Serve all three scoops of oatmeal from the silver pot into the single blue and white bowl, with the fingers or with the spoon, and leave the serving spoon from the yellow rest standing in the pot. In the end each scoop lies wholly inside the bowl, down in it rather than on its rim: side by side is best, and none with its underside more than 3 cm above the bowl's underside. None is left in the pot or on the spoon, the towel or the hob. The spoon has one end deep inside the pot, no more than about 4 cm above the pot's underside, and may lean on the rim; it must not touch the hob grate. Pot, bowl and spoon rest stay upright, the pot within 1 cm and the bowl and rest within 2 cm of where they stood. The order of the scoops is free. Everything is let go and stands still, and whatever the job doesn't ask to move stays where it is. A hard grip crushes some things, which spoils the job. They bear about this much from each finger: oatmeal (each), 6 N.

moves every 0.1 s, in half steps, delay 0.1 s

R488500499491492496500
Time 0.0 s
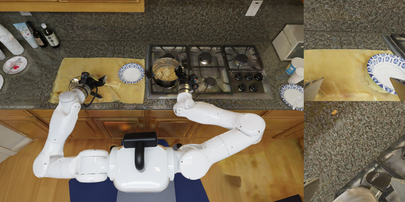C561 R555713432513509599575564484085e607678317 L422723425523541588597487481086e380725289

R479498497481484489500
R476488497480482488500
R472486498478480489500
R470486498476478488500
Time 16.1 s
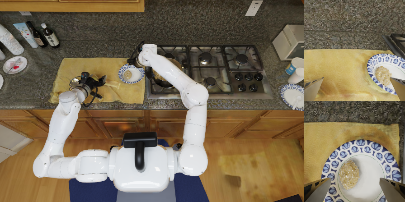C561 R477727451464580548593527524058e556679357 L422723425523541588597487481086e380725289

R563460495510466493500
R563466495510466493500e546468481
R561476496507468492500e538440474
R570486496508468489500
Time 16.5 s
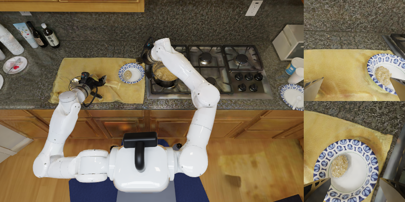C561 R488721449455579542584521550058e566674353 L422723425523541588597487481086e380725289

R576494499510468488500
R573496498510468488500
R567496495508468489500e507464483
R565494496508468489500e499460485
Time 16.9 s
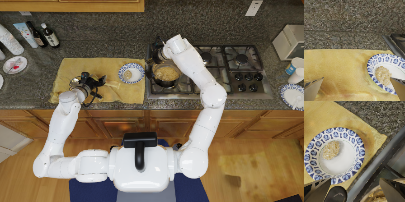C561 R503720447451580534567510573058e570666350 L422723425523541588597487481086e380725289

R573500498509468487500
R563502497508466489500
R552524496506468490500
R544542498505468488500
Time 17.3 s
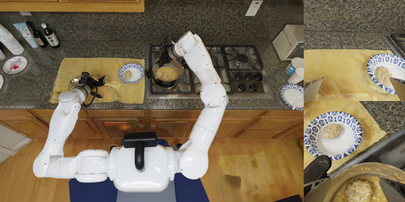C561 R515723446449582526547501588058e568665350 L422723425523541588597487481086e380725289

R525566496502472490500
R509566500502482495500
R499558498500486496500
R499544498500488496500
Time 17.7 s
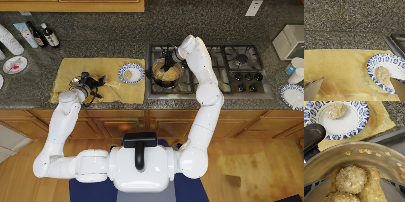C561 R518735446450584520534498594058e566670352 L422723425523541588597487481086e380725289

R497524499501494497500
R496520500500496500500
R495522498500494500500
R495524498
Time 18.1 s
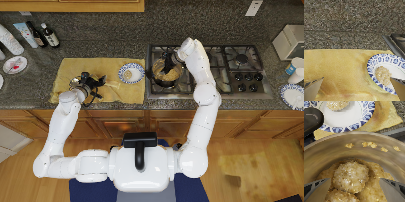C561 R518739446449584519531497595058e565672354 L422723425523541588597487481086e380725289

R493518499499496498500
R496514500
R496514500
R496514500500496500500
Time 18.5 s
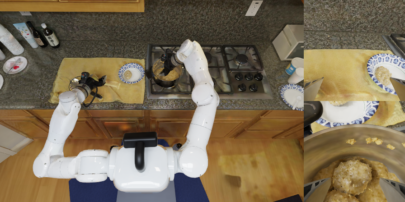C561 R517743446450585518530497595058e563675354 L422723425523541588597487481086e380725289

R495514498
R496510500
R496504500
hold
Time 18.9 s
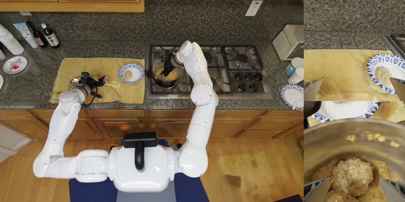C561 R517745446450585517528497596058e563676355 L422723425523541588597487481086e380725289

hold
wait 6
R494514501
R487526502
R486528498
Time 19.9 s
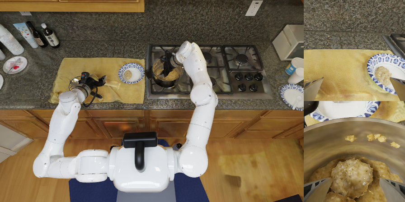C561 R516748446450585517528497596058e562677355 L422723425523541588597487481086e380725289

R487522497
R493518499
R495516498
R496512500
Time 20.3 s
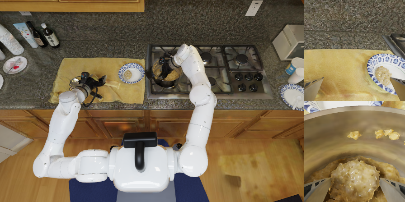C561 R515752446450585517528497596058e562679356 L422723425523541588597487481086e380725289

R496510500
R496512500500498500500
R497510499
R500508500500500500495
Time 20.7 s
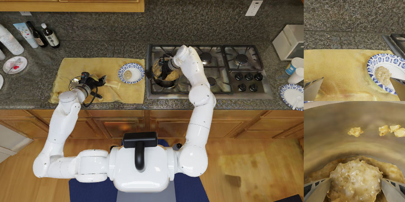C561 R514754446450585517527497596057e562680356 L422723425523541588597487481086e380725289

R500508500500500500495
R502506499500500500495
R503502501500500500495
R503500501500500500495
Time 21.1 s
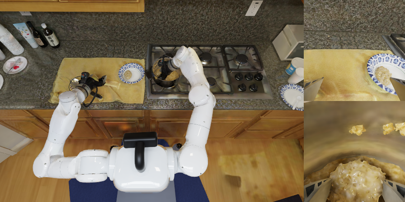C561 R514755446450585517527497596050e562680356 L422723425523541588597487481086e380725289

R503500501500502500495
R500502500500500500495
R502500499500500500495
R503500501500502500495
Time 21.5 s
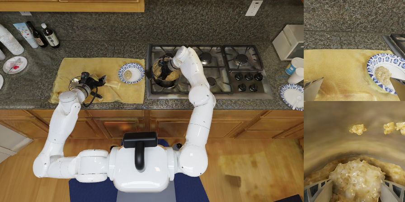C561 R514755446450585517527497596044e562680356 L422723425523541588597487481086e380725289

R502500499500500500495
R501498502500500500495
hold
hold
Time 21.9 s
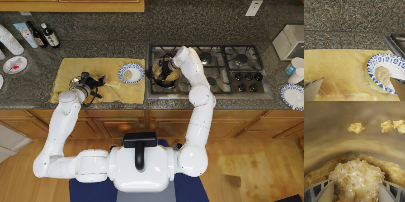C561 R514755446450585517528497596040e562680356 L422723425523541588597487481086e380725289

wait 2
R501480497
R505456497
R508426503504502500500
R511412503506504499500
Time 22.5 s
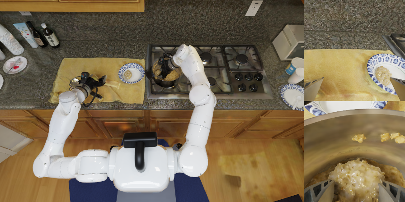C561 R514747446450585517528497596040e562676355 L422723425523541588597487481086e380725289

R508404503506504499500
R505404502506506499500
R504408503508506498500
R504410503508504498500
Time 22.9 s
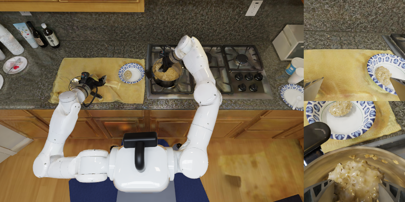C561 R515729446452585523531492595040e565667352 L422723425523541588597487481086e380725289

R504446503
R502482504
hold
hold
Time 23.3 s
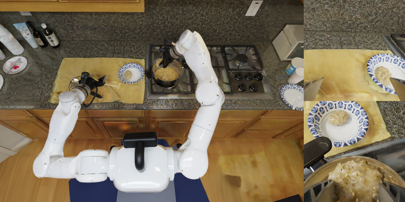C561 R515722446452584525532490594040e565663350 L422723425523541588597487481086e380725289

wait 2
R473502505504508495500
R443502511508514494500
R432496503507508496500
R434496507507508496500
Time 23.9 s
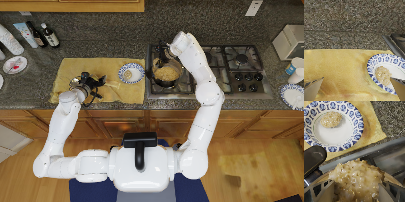C561 R507723448458585532539485591040e563661350 L422723425523541588597487481086e380725289

R429498510508512494500
R420498507508512494500
R420506507508510494500
R424516510508512494500
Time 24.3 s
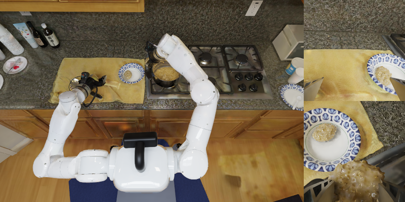C561 R494724452466585541547477585040e557661351 L422723425523541588597487481086e380725289

R424524505508512494500
R429534502509510495500e453504508
R437546503509510495500e450506508
R451554505507512492500
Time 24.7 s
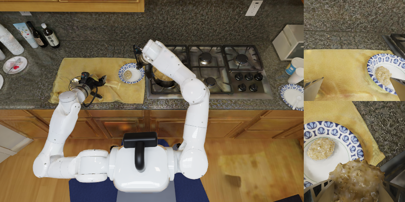C561 R481730454474583550554470578040e548663354 L422723425523541588597487481086e380725289

R457560504505510493500
R462564504504508495500
R466566504504510495500
R470564507504508498500e453526504
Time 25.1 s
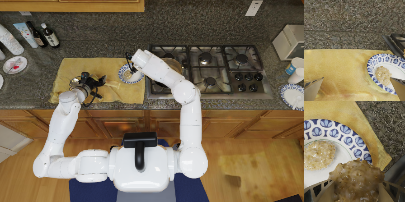C561 R474743456483581556559463572040e539669356 L422723425523541588597487481086e380725289

R474558506e456520502
R494548514503502496500
R495540512
R491528505501502497500
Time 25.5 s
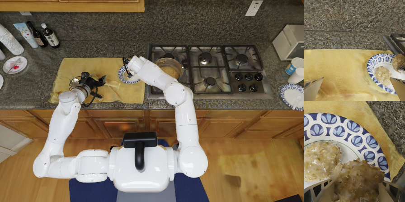C561 R470754457484581556560462571040e532675357 L422723425523541588597487481086e380725289

R496520506
R496518506
R499518507
R498514505e485502497
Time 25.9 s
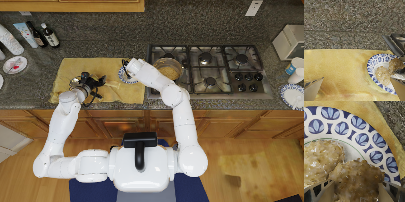C561 R470758458485581557560462570040e529677357 L422723425523541588597487481086e380725289

R498512505e485500497
R501510506
R499510507
R499510503
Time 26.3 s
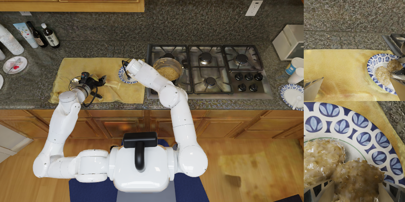C561 R470760459485581557560462570040e528678357 L422723425523541588597487481086e380725289

R499502503501500502514
R499498503501500502514
R501500502500502500508
hold
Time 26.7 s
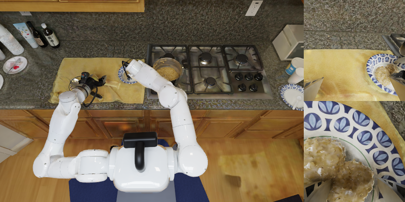C561 R470761460485581557560461570053e528679357 L422723425523541588597487481086e380725289

hold
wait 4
R503468489
R508436480498502501500
R520404483498508505500
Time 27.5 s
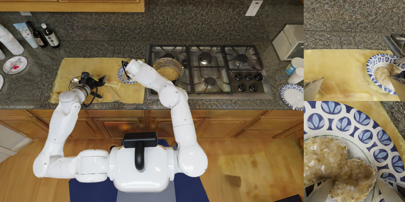C561 R470753456486582556562463569053e531673356 L422723425523541588597487481086e380725289

R530396485496514509500
R538396487493520513495
R545398491491524513495e522436477
R556412491489528514495e523438475
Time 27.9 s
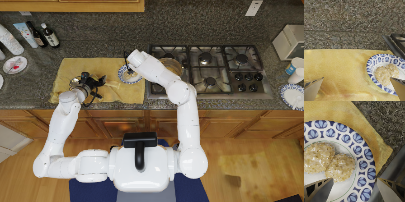C561 R476736453486584552573473563049e537663354 L422723425523541588597487481086e380725289

R572424492491530513500
R577448488491528513500
R573464485490524512500
R555478485491518509500e525466478
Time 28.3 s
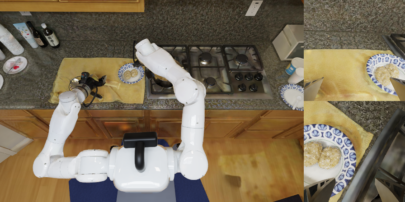C561 R490725450488587549586485548047e544654349 L422723425523541588597487481086e380725289

R558486486494520510500e526464476
R572492483493522508500
R574496482493520508500
R571496482491520509500
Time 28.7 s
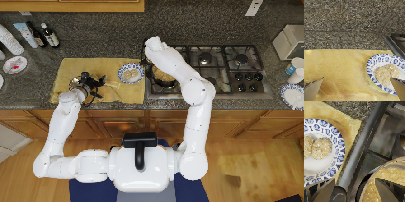C561 R503723445488589545594495535047e552649345 L422723425523541588597487481086e380725289

R572500479489522510500
R568500483491520509500
R565516482488520508500
R563530479487522509500
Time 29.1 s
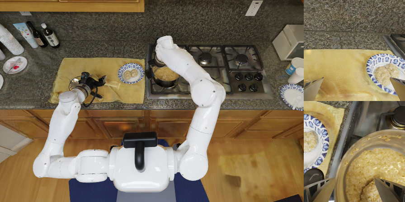C561 R514724442488591540597503523047e559648343 L422723425523541588597487481086e380725289

R553528484488518506500
R538538487487514505500
R527550491484514504500
R527554491485512501500
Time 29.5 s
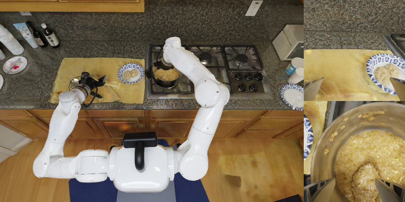C561 R522733438488594531599509511047e562650344 L422723425523541588597487481086e380725289

R520540494489508501500
R512532494491506500500
R510528497493506499500
R499522498494504505500
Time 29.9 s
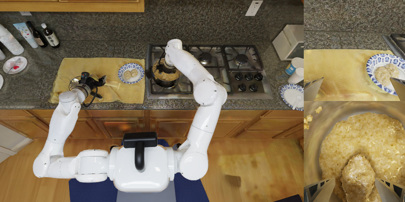C561 R525740437491596525600508505047e562655347 L422723425523541588597487481086e380725289

R497516499496502505500
R502514499496502502500
R502514499496502502500e514532511
R504514500496504502500e514536511
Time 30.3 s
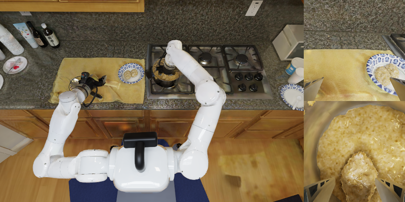C561 R525743437489597522599510504047e565661349 L422723425523541588597487481086e380725289

R502512499496502502500
R500506500
hold
Re504512503
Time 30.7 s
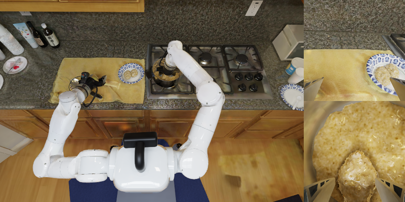C561 R525745437489597521599511503047e566665350 L422723425523541588597487481086e380725289

Re505512502
hold
R504500500
R504500500
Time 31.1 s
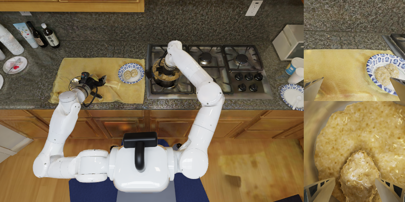C561 R525745437488597521599511503047e567666351 L422723425523541588597487481086e380725289

hold
hold
hold
hold
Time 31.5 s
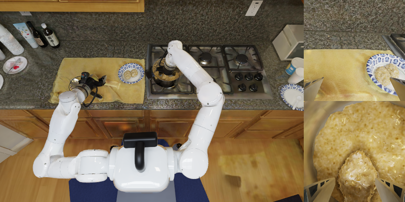C561 R525745437489597521599511503047e567666351 L422723425523541588597487481086e380725289

hold
R501518497496502497500
R501530497494502496500
R494528496495500498500
R492520497496500500500
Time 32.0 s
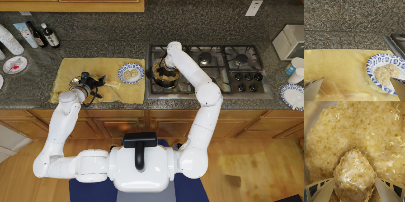C561 R526750436491598518600509501047e566669352 L422723425523541588597487481086e380725289

R496518500496500497500
R496518500
R495512498497500499500
R497510499
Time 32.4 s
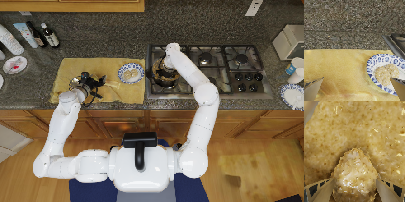C561 R526753436493598516600507501047e564671353 L422723425523541588597487481086e380725289

R495512498497500499500
R496512500
R496508500497500499495e496522506
R496506500497500499495e499524507
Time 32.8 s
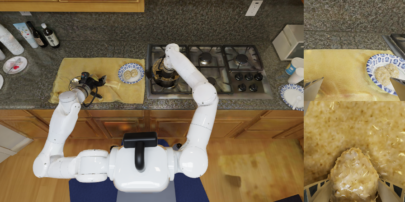C561 R526755436494599514600506501044e564674354 L422723425523541588597487481086e380725289

R493504499499500503495
R496500502501500502495
R498500501500500500495
R498500501500500500495
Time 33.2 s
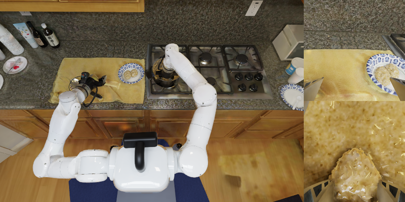C561 R525755436493599514600507501038e564676355 L422723425523541588597487481086e380725289

R498500501500500500495
R497500499500500500495
R497500499500500500495
R497500499500498500495
